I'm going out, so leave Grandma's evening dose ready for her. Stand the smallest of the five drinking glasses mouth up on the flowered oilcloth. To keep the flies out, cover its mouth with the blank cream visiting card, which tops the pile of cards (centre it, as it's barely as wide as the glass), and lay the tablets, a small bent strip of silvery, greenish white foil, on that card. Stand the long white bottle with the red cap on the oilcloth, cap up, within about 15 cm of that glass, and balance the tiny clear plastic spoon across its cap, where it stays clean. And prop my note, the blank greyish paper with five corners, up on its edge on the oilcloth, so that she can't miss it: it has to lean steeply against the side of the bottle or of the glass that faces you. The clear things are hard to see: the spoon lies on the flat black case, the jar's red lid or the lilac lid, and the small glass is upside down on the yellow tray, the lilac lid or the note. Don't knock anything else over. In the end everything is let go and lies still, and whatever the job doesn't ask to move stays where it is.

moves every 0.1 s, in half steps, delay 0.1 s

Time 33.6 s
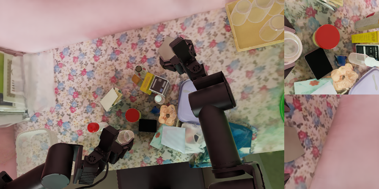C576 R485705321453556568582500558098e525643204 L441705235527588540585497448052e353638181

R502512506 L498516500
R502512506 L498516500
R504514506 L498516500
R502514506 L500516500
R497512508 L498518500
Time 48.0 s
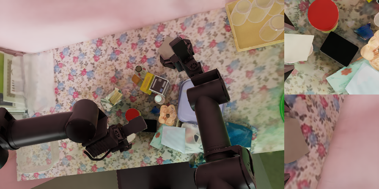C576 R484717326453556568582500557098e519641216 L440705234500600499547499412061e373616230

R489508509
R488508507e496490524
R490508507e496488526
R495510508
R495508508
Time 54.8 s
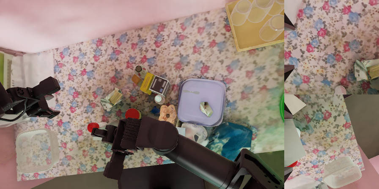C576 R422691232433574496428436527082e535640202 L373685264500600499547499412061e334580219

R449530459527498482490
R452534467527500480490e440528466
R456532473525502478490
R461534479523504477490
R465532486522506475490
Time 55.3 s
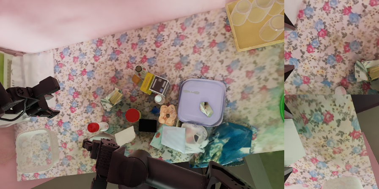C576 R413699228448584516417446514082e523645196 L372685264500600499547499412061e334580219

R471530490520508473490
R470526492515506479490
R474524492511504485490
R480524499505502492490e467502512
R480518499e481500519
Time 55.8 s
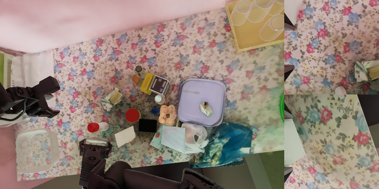C576 R407708227467589532409461513082e509648192 L372685265500600499547499412061e334580219

R488510505
R488506503
R490508501
R488508501
R492508499
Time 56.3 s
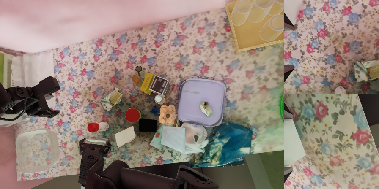C576 R405711227467589532409462513082e506648194 L373685265500600499547499412061e334580219

R494510498e497498518
R496508498e499498520
hold
hold
hold
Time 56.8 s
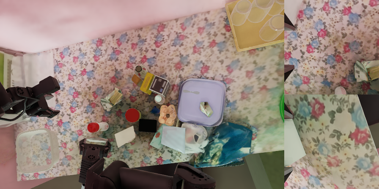C576 R404713227467589532409461513082e505648196 L373685265500600499547499412061e334580219

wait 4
R500504502
R500510506
R501512508
R499512510
R497510510
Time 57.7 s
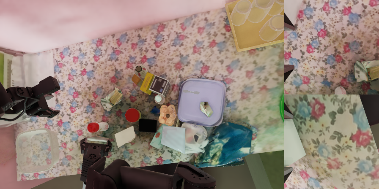C576 R405715228467589532409461513082e505648197 L373685265500600499547499412061e334580219

R497508510e497498518
R498504506e497498518
R500504504
R502506500
R500500500
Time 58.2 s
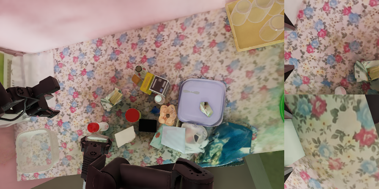C576 R404716229466589532409461513082e505647199 L373685265500600499547499412061e334580219

hold
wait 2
R500500500500500500517
R500500500500500500517
R500500500500500500514
R500500500500500500505
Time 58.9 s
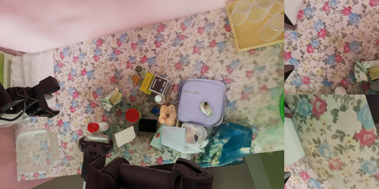C576 R404716229467589532409461513098e505647199 L373685265500600499547499412061e334580219

hold
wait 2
R505482488
R512464477
R524444471498496500500
R538432472496494498500
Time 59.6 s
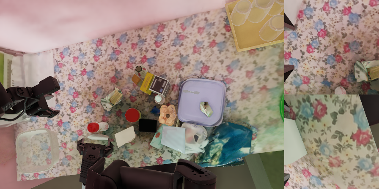C576 R406711227467589531409462513098e508647199 L373685265500600499547499412061e334580219

R553432487496490498500
R562440500496488496500
R569454516498488494500
R563460522496488496500
R565468524496488494500
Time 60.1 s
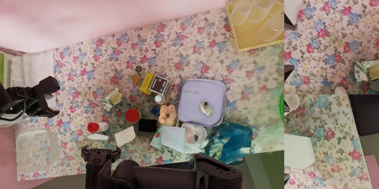C576 R420697224468592524406466505098e522644204 L373685265500600499547499412061e334580219

R564470528498488494500
R566474528498488494500
R566474530496488494500
R566476532496488494500
R568478534498490494500
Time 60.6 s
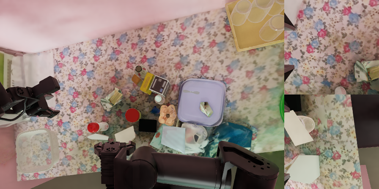C576 R436691229471595515404471495098e536636212 L373685265500600499547499412061e334580219

R568482534498490494500
R566484534498488494500
R566484536498488494500
R568484536498488494500
R568486536496488494500
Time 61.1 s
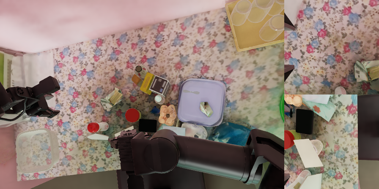C576 R452687235475596508404476486098e548625217 L372685265500600499547499412061e334580219

R568488536496488494500
R568492538499490492500
R568494538499490492500
R568494536496488494500
R570496539496488494500
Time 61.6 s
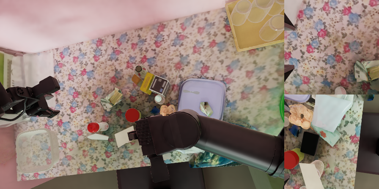C576 R469685242480598501405481475098e557614221 L372685265500600499547499412061e334580219

R568498538498490494500
R568498536498490494500
R568500534497488492500
R568502536497488492500
R566504536496490494500
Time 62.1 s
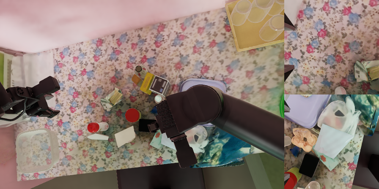C576 R486686249486599495408485465098e561607223 L372685265500600499547499412061e334580219

R568506536496490494500
R566510534497488492500
R564514534497488492500
R558518530494488494500
R552518527494488494500
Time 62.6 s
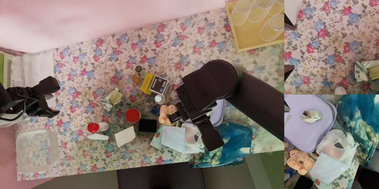C576 R503688257493599489411489455098e560604226 L372685265500600499547499412061e334580219

R544520525496490494500
R537522522496490496500
R531524518498494498500
R525524516
R521524509
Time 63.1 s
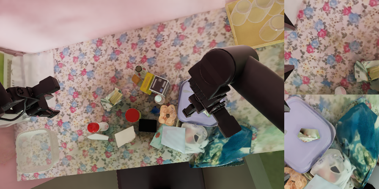C576 R513694262498599486415491448098e558604229 L372685265500600499547499412061e334580219

R518526505e500492504
R512528503e499490508
R514524503
R510514501
R504512500
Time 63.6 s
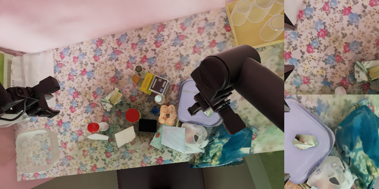C576 R517700263498599486415491448098e557604230 L372685265500600499547499412061e334580219

R502514500
R502516496
R500516496
R500518496e497494508
R498514496e497492508
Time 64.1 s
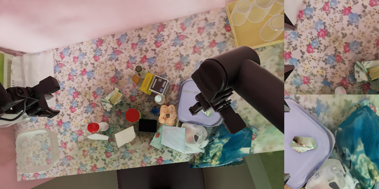C576 R518704263498599486415491449098e557605230 L372685265500600499547499412061e334580219

R502504500
R500500502
hold
hold
R500514498500502500460
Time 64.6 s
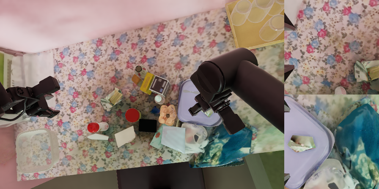C576 R518705263498599486415491448098e557604231 L372685265500600499547499412061e334580219

R500526494500502500460
R499532490500502500460
R499528490498502500475
R499520492498500500488
R498516496500500500495
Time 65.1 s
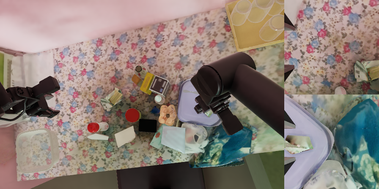C576 R518710263498599486414491450050e556606230 L372685265500600499547499412061e334580219

R498516496
R498516494
R498516494
R498518494
R498516494
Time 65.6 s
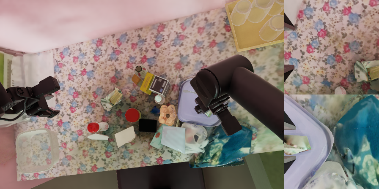C576 R518714262498599487414491450047e555607230 L372685265500600499547499412061e334580219

R498508496
R498504498
hold
hold
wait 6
R500500500500500500468
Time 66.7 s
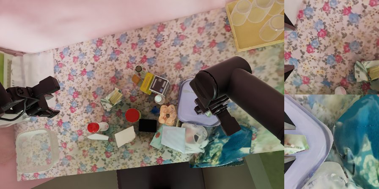C576 R518715262497599486414491450047e554608230 L372685265500600499547499412061e334580219

R500500500500500500468
R500500500500500500478
R500500500500500500489
R500500500500500500489
R500500500500500500489
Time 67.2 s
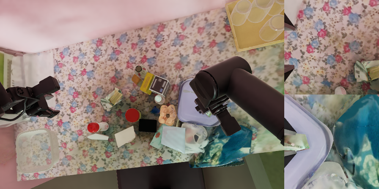C576 R518715262497599486414491450027e554608231 L372685265500600499547499412061e334580219

R496476504
R493454508
R471430520502508500490
R450416527504514498490
R435428520506516500490
R433444510506514500490
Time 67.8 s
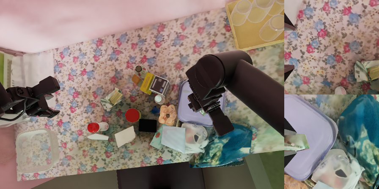C576 R510701264498599487410492456027e555605231 L372685265500600499547499412061e334580219

R434458496504514500490
R434464494504514500490
R435470488502514498490
R435472486502514498490
R433476482502514500490
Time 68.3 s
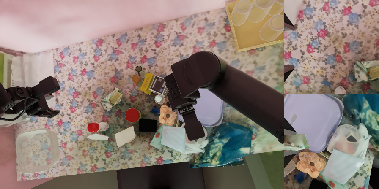C576 R494691263498600491405495469027e554606232 L372685265500600499547499412061e334580219

R433480480502516500490
R431482476502514500490
R430482473502514500490
R430484473502514500490
R430488473502514500490
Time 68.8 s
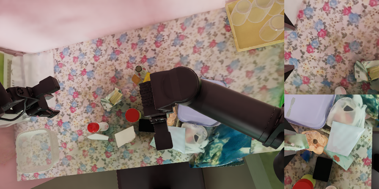C576 R478687258498600494401497483027e550610233 L372685265500600499547499412061e334580219

R430490471502514500490
R432492470502514500490
R432496468502514500490
R432500466502514500490
R434504464502514500490
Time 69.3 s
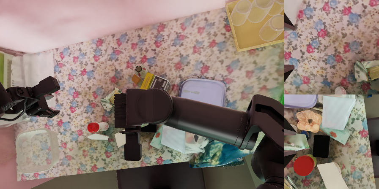C576 R461685252498600497400498498027e542618233 L372685265500600499547499412061e334580219

R436508462502514498490
R442512460502514498490
R446516460502514500490
R456520463500510500490e466518502
R462524464498506500490e468510506
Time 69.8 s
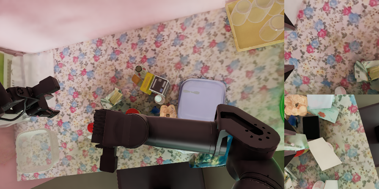C576 R446688244499600500401499512027e531627231 L372685265500600499547499412061e334580219

R476526474
R481526477
R489528479
R493528480
R499528484e496498504
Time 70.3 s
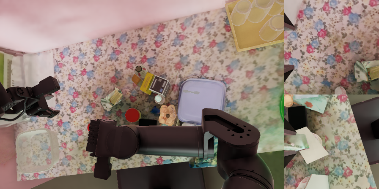C576 R441695238499600500401499513027e526630231 L372685265500600499547499412061e334580219

R501526488e497496508
R502514496
R502510500
R500512502
R500514502
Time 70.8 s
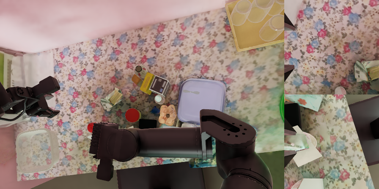C576 R441700236499600499401499513027e525630231 L372685265500600499547499412061e334580219

R500514500
R500514498
R502512498
R500506500e497494510
Re497492510
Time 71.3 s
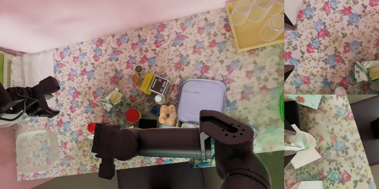C576 R441703235499600499401499513027e525631231 L372685265500600499547499412061e334580219

R500498504
hold
hold
R500500502500502500519
R500500500500502500519
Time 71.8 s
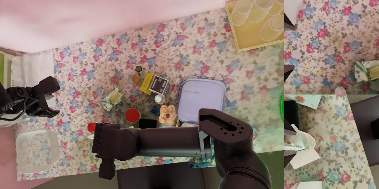C576 R441703236499600499401499513029e525630231 L372685265500600499547499412061e334580219

R500500500500500500515
R500500500500500500505
hold
hold
hold
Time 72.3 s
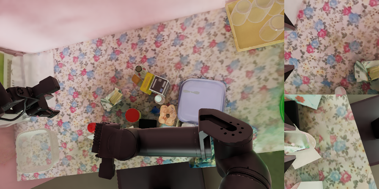C576 R441703236499600499401499514045e525629232 L372685265500600499547499412061e334580219

R502478502
R506456502500498500500
R525456522502486502500
R546468535500478502500
R559480550500476500500
R559486552502472502500
